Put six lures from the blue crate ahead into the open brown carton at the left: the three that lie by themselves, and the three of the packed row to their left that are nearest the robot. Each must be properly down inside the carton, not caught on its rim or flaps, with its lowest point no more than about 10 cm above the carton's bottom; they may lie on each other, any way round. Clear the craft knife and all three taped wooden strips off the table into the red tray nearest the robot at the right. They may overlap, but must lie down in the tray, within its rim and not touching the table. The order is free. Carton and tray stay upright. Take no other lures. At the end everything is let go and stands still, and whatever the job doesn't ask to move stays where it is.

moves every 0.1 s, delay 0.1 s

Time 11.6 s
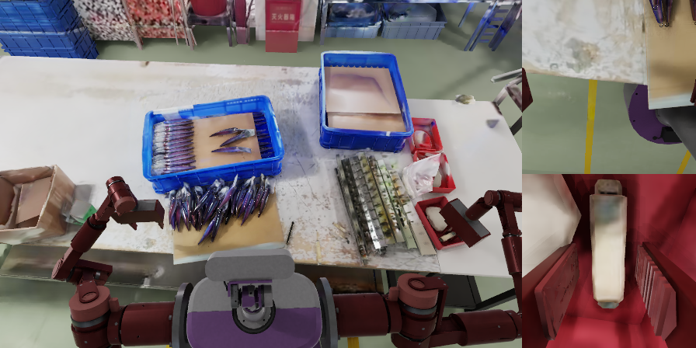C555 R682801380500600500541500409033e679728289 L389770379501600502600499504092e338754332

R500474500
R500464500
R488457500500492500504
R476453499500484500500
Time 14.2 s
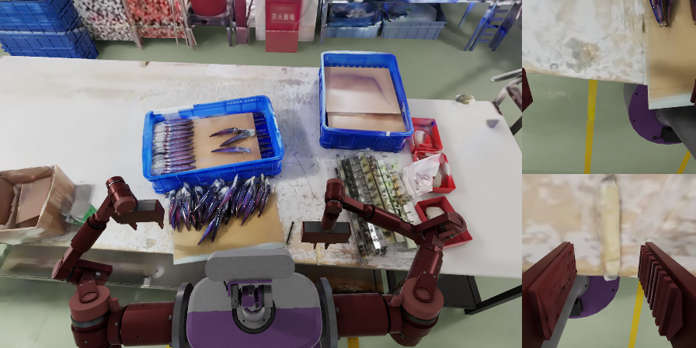C555 R551789366500600500600500497037e635747359 L389770379501600502600499504092e338754332

hold
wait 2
R501505498
R501510497
R501513497e497522486
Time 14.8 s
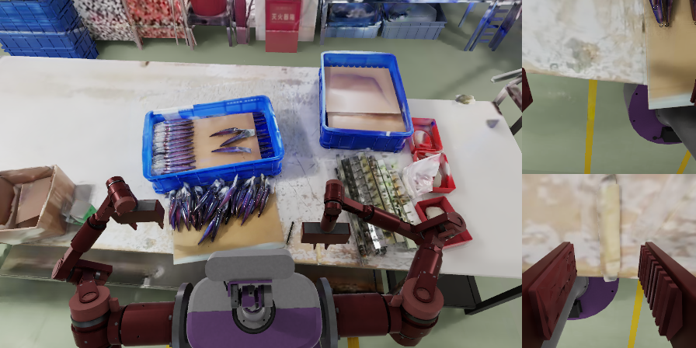C555 R551790366500600500600500497037e635748359 L389770379501600502600499504092e338754332

R501513497e494527483
R501513495
R501512495499499500500
R501512497e496519486
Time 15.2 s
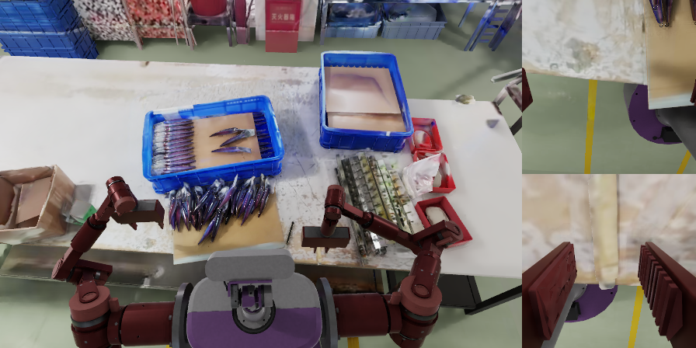C555 R552795364500600500600500497037e634755354 L389770379501600502600499504092e338754332

R500511499e494522484
R499511499
R500511500
R500508500
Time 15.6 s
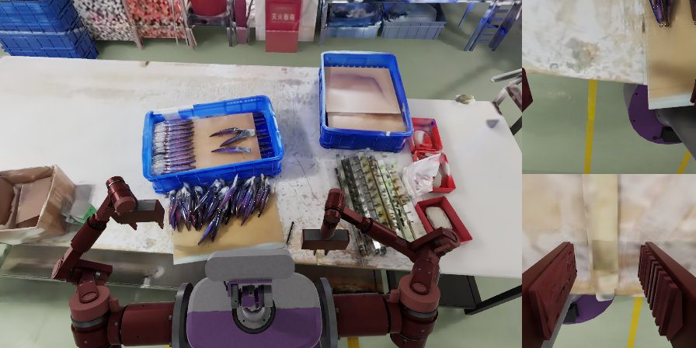C555 R552800364501600500600499498037e633761349 L389770379501600502600499504092e338754332

R500506499e497511491
R500506499e496512490
R500506499
R500503500500500500464
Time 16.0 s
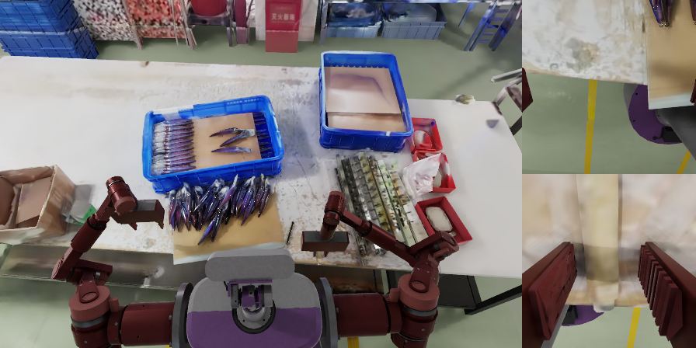C555 R552803364501600500600499498037e633764346 L389770379501600502600499504092e338754332

R500501500500500500464
R500500500500500500481
R500500500500500500481
R499500500500500501481
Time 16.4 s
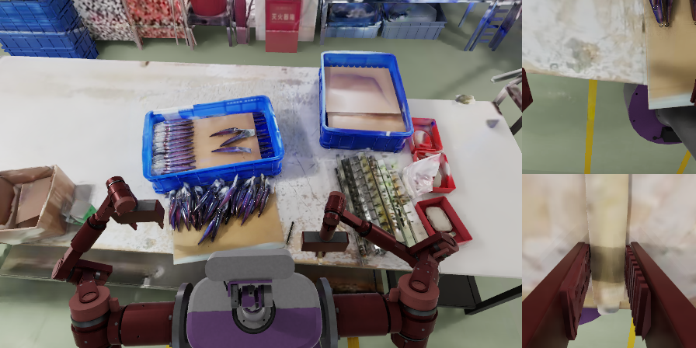C555 R552804364501600500600499498020e633764346 L389770379501600502600499504092e338754332

R499493500
R500486500
R500474501
R500464500
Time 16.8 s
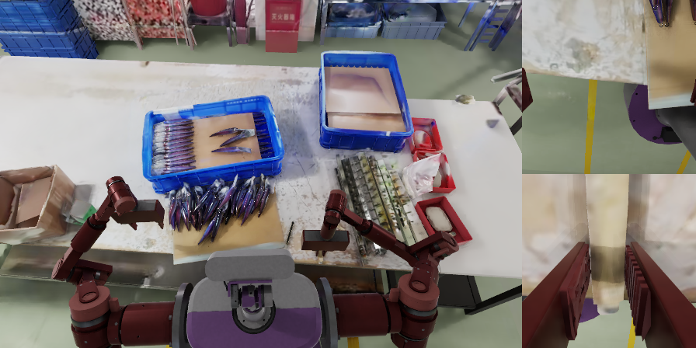C555 R552800364500600499600500498020e632763347 L389770379501600502600499504092e338754332

R516463503
R532467505
R538469504
R539469505
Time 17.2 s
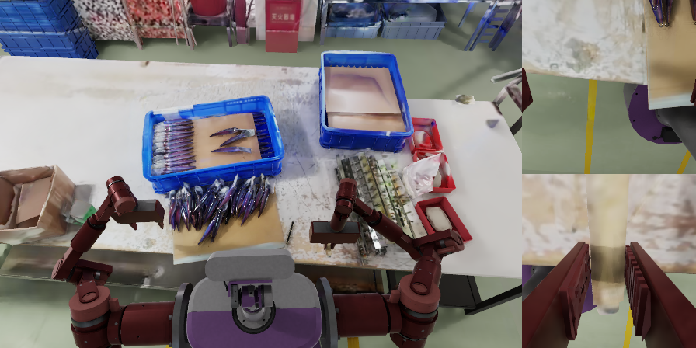C555 R560785365499600499600501498020e635758350 L389770379501600502600499504092e338754332

R539469505
R539469505
R522483503
R506495501
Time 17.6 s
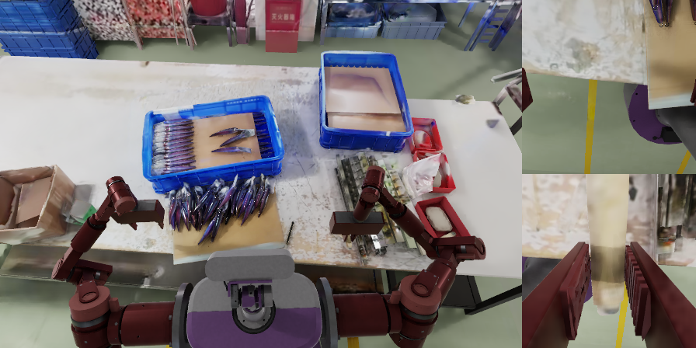C555 R576773367500600500600500498020e645751347 L389770379501600502600499504092e338754332

hold
hold
R504501503499501500490e503499498
R516504512498505501490e514495488
R533510524496510502490e527491475
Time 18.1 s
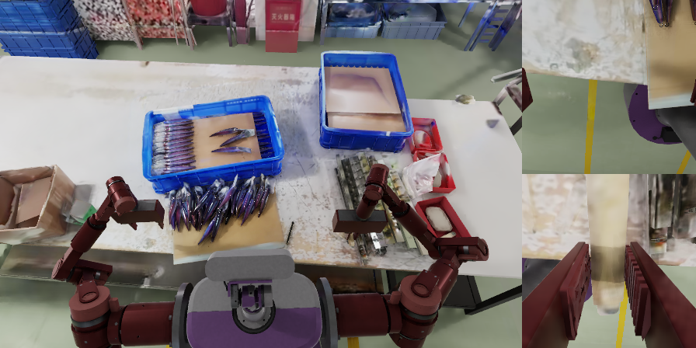C555 R578772369499600499600501497020e648750345 L389770379501600502600499504092e338754332

R555515533495515503490e537486462
R578518536496519503490e541482451
R602521534498522502490e542477441
R622521525500524500490e539474436
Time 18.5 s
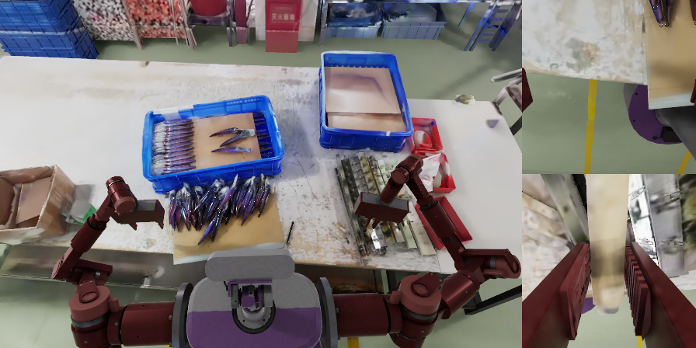C555 R604779384494600494597504474020e663743329 L389770379501600502600499504092e338754332

R633518511502524498490e531474436
R638515494502523496490e524474438
R626510480502520495490e517476445
R599504475502515495490e510481457
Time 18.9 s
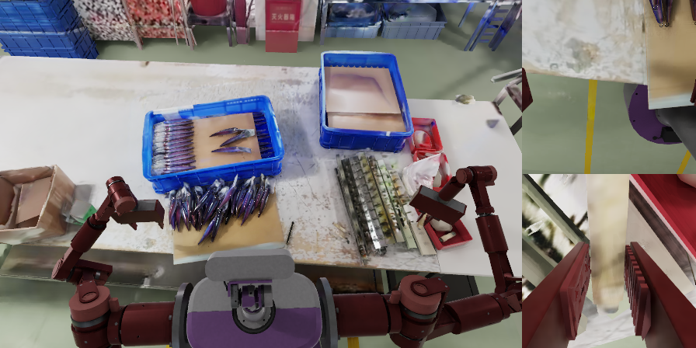C555 R660787388496600498583502444020e676733305 L389770379501600502600499504092e338754332

R560501481502509496490e505489474
R523500492501503498490e501496490
R504500498
hold
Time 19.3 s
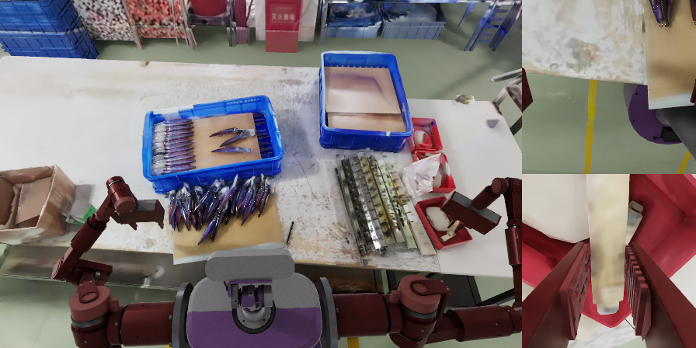C555 R682787383500600500576500436020e679729294 L389770379501600502600499504092e338754332

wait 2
R500505501
R500510501
R499512500
R499513500499501500490
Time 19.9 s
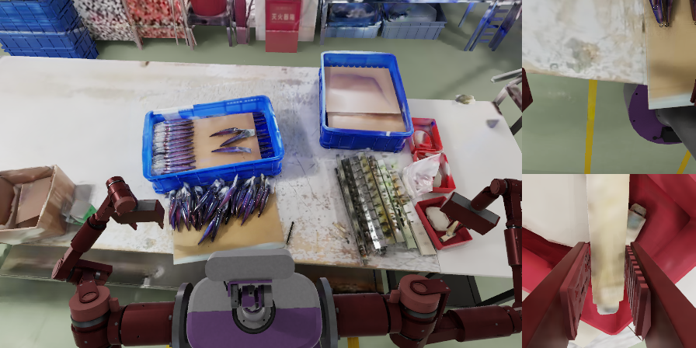C555 R682790383500600500577500436020e679729294 L389770379501600502600499504092e338754332

R500512500
R500512500
R500511499
R500511499
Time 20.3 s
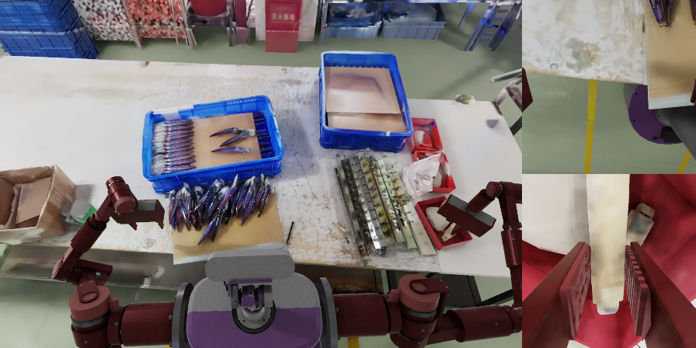C555 R682795383500600500576500435020e679730293 L389770379501600502600499504092e338754332

R500509500
R500508500
R500504500500500500514
R499501500500500500514
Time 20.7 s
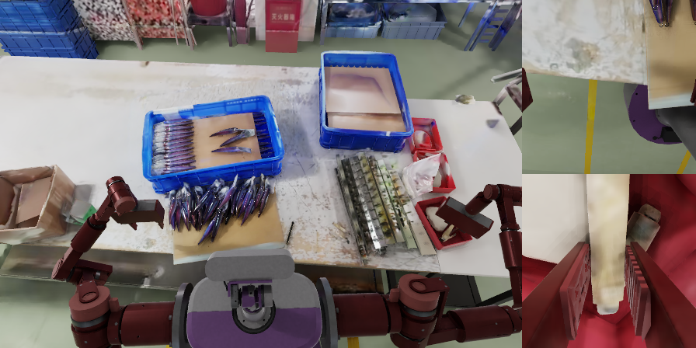C555 R682798383500600500576499435023e679730293 L389770379501600502600499504092e338754332

R500501500500500500507
R500501499
hold
hold
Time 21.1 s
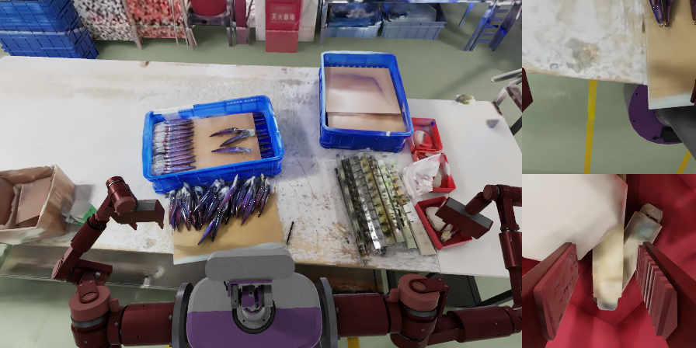C555 R682799383500600500576499435034e679730293 L389770379501600502600499504092e338754332

R500493500
R500486500
R500477501
R500471501
R484470502501492500500
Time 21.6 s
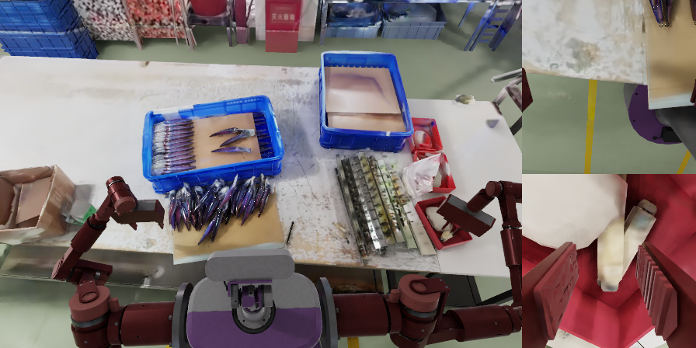C555 R681792383500600499576499435034e678730294 L389770379501600502600499504092e338754332

R469471504501484500500
R465471504500482500500e495510515
R464470505500481500500e494512520
R478487501499489501500
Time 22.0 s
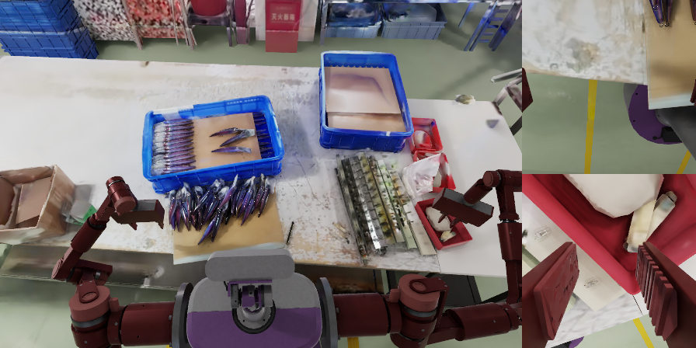C555 R670778384500600500589500453034e678731298 L389770379501600502600499504092e338754332

R494496501
hold
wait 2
R487504505500496500500e498503505
R453513518500482502500e493512524
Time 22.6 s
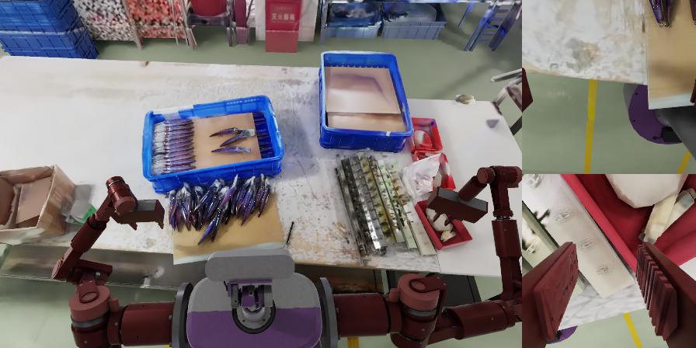C555 R665777385500600499592500460034e676733303 L389770379501600502600499504092e338754332

R412521530499466503500e484521547
R379521532500454503500e474525566
R361515525501445502500e465522576
R362509510502443501500e458515577
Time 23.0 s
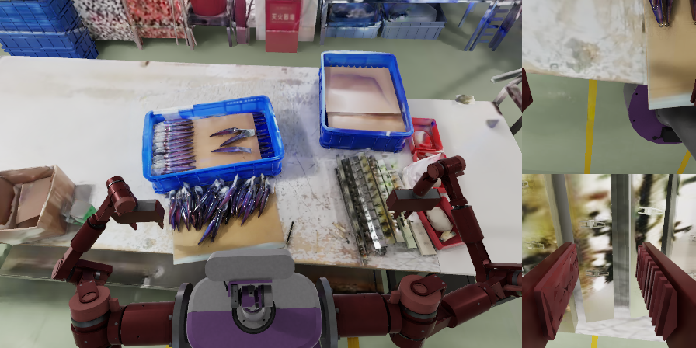C555 R625784395497600498599503514034e668740322 L389770379501600502600499504092e338754332

R380504497502448499500e457507568
R408500489503458498500e462501555
R446499491502475498500e475499532
R480500496501491499500e490499513
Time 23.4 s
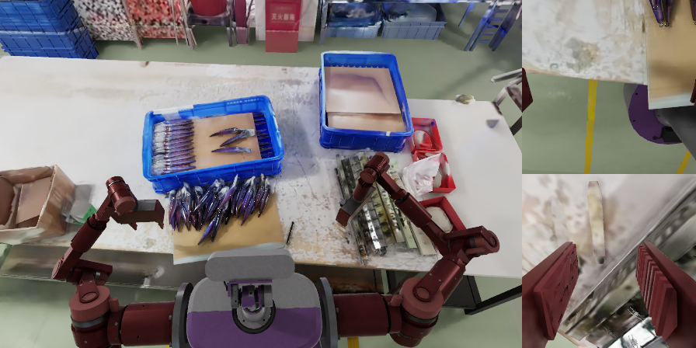C555 R579786392499600500567501574034e652744347 L389770379501600502600499504092e338754332

R496500499
hold
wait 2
R500505500
R501511500
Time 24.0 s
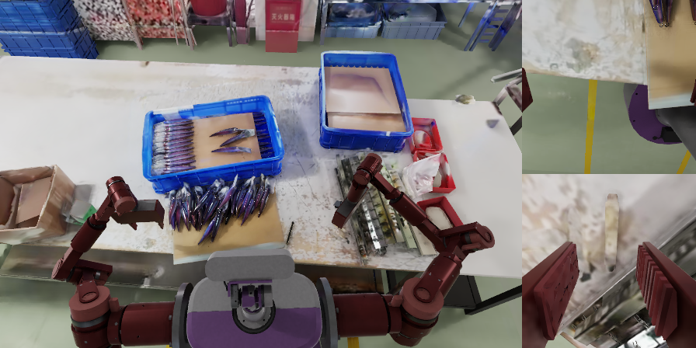C555 R576786391500600500564500577034e649743349 L389770379501600502600499504092e338754332

R501514500e493518493
R501514500e490523492
R501514499
R501514499
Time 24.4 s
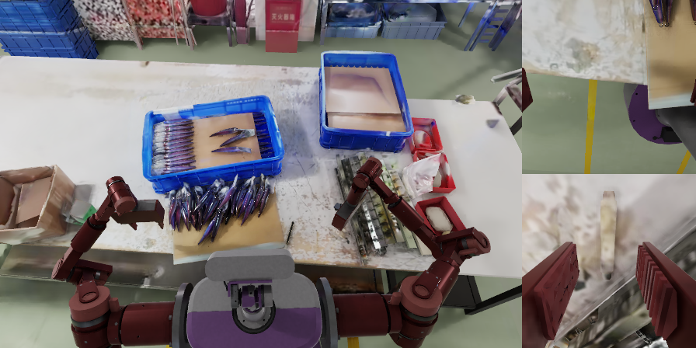C555 R577791391500600501564500577034e648750346 L389770379501600502600499504092e338754332

R502514500499501500500e494515493
R502514500e492518492
R499513499
R500512499
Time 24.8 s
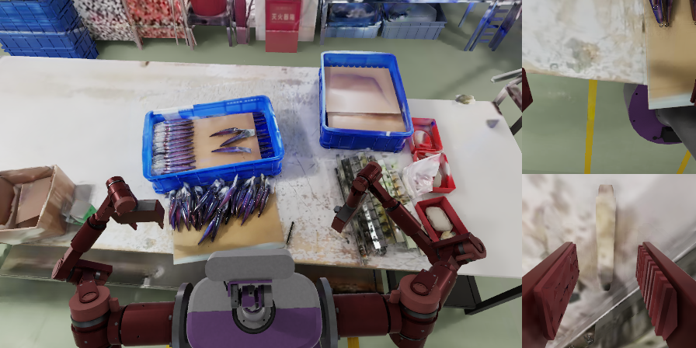C555 R578797391500600500564500576034e646755343 L389770379501600502600499504092e338754332

R500511500
R500511500e495511494
R500508499e494511494
R499506499
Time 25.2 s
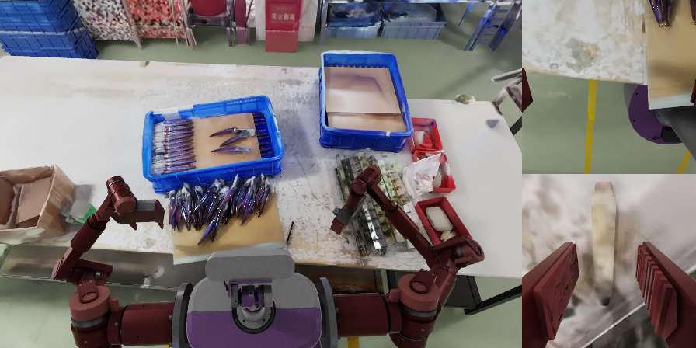C555 R578802392500600500564500577034e646757341 L389770379501600502600499504092e338754332

R500506500
R501506500
R500503500500500500467
R500501500500500500467
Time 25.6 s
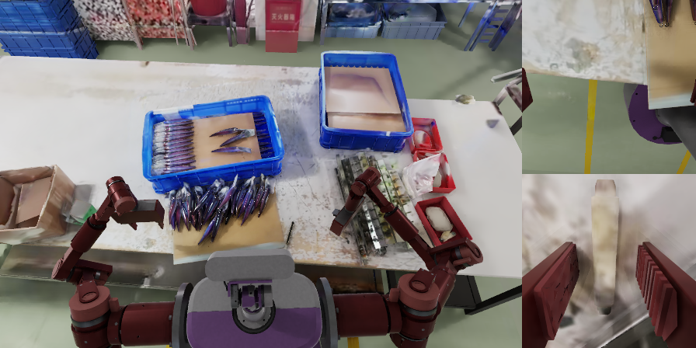C555 R578804391500600500564500576024e645759340 L389770379501600502600499504092e338754332

R500500500500500500488
R500500500500500500488
R500500499500500500488
R500493500
R500486500
R500474500e493498509
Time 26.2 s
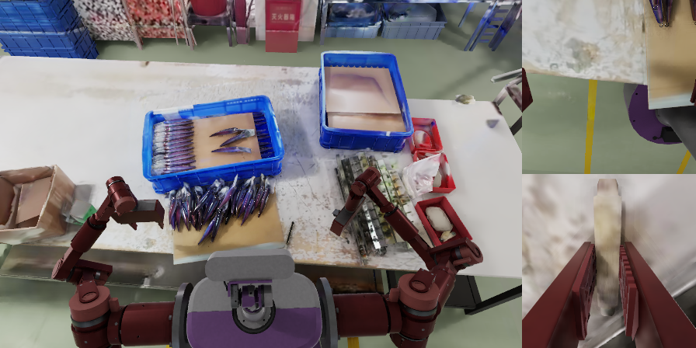C555 R578802391500600499564500576013e645759340 L389770379501600502600499504092e338754332

R500463500e492495514
R514465498500508500490
R530469496501516500490
R537471495501518500490
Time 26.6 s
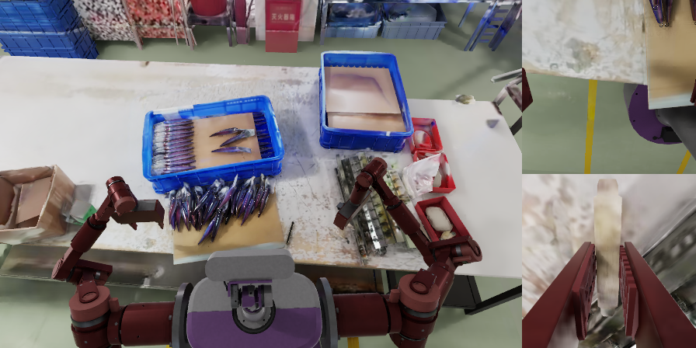C555 R581788391500600500570500571013e644756343 L389770379501600502600499504092e338754332

R536472495500518500490
R520484497500510500490
R505495499
hold
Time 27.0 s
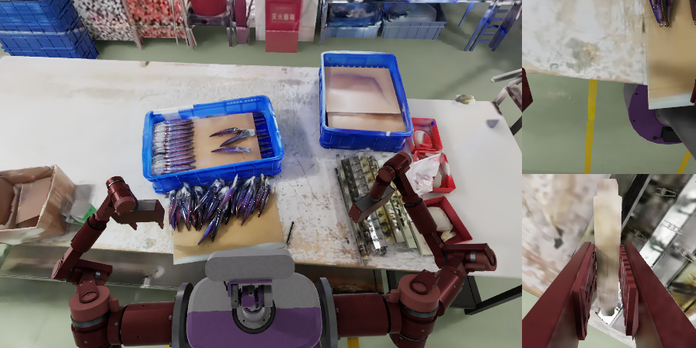C555 R594779390500600500583500555013e650753339 L389770379501600502600499504092e338754332

hold
R505501501499503499490e503498498
R519504503499512499490e512493491
R538507505498523499490e523486480
R557509506498532498490e532480470
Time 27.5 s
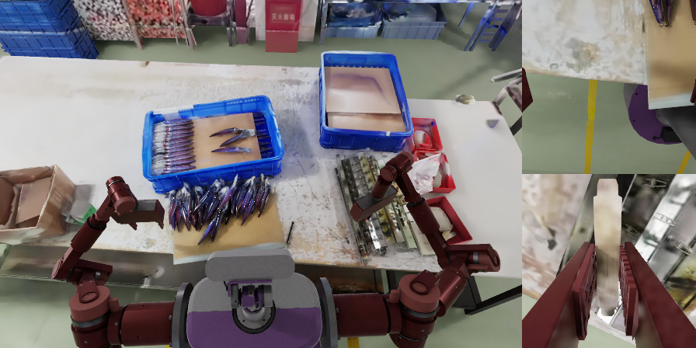C555 R598781391501600499589500545013e654750337 L389770379501600502600499504092e338754332

R572511504498540498490e536475462
R586510499499547498490e537472452
R595508492500551498490e534470446
R599507484501552499490e529471442
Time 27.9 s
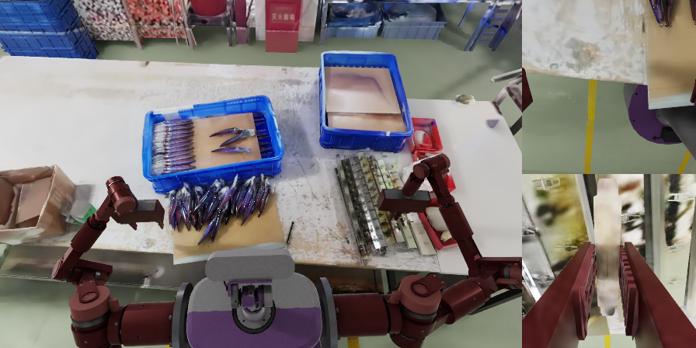C555 R625785393501600496600498492013e667742323 L389770379501600502600499504092e338754332

R598505476501551499490e523473441
R590503471502548499490e516476445
R576501471503541499490e510482452
R557500474502530499490e505488464
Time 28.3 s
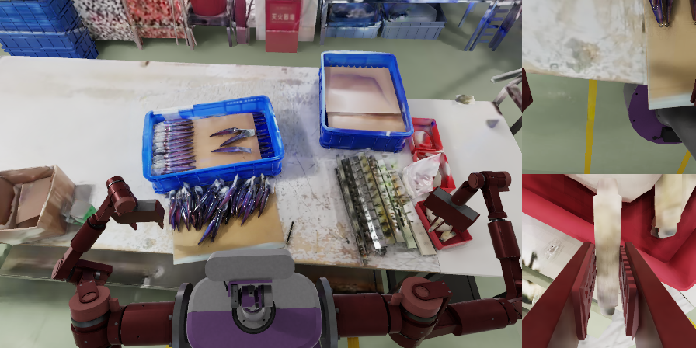C555 R670787384500600498561498421013e678730299 L389770379501600502600499504092e338754332

R535499483502518500490e502493477
R513499493501507500490e500497490
R502500499
hold
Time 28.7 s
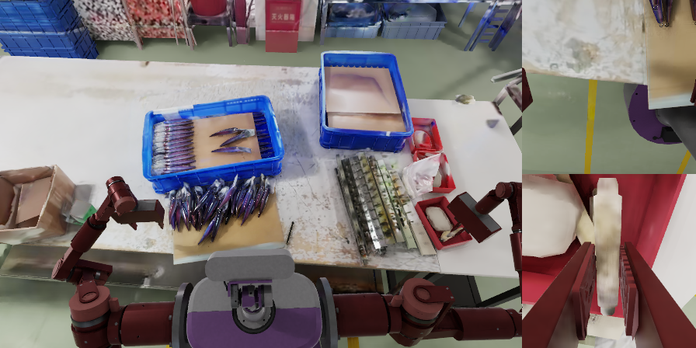C555 R683787378500600500541500409013e680727289 L389770379501600502600499504092e338754332

hold
hold
R499506499
R499511499
R500513500
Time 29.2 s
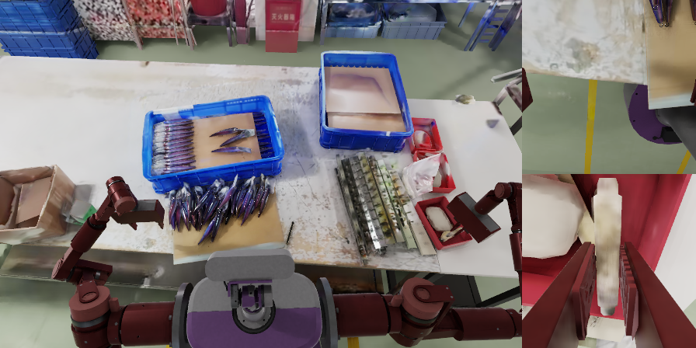C555 R683789378500600500541500409013e680727289 L389770379501600502600499504092e338754332

R500513500
R500512499
R500511499
R500510500
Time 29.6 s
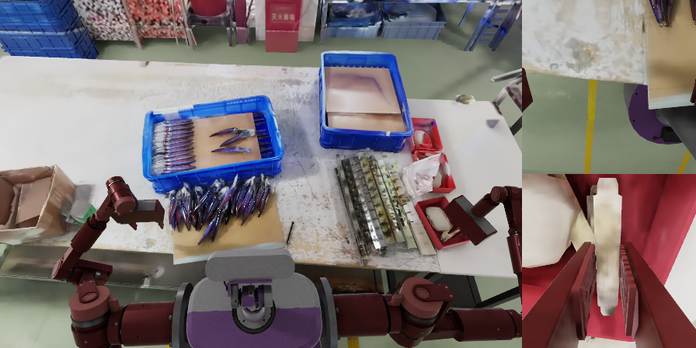C555 R683794378500600500541500409013e680727288 L389770379501600502600499504092e338754332

R500510500
R500509500
R500507500
R500504500500500500514
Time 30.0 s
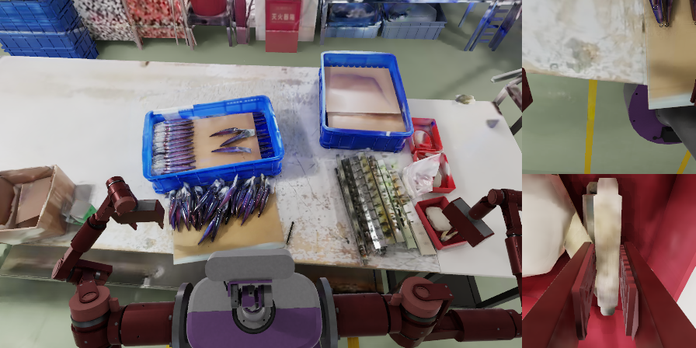C555 R683798378500600500541500409013e680727288 L389770379501600502600499504092e338754332

R500501500500500500514
R500500500500500500506
hold
hold
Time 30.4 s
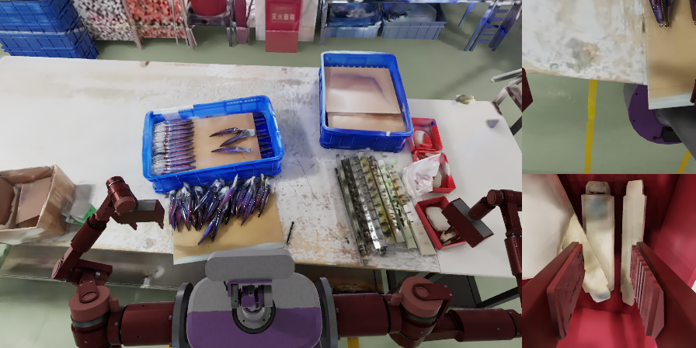C555 R683798378500600500541500409027e680727288 L389770379501600502600499504092e338754332

hold
R500493500
R500486500
R500478500
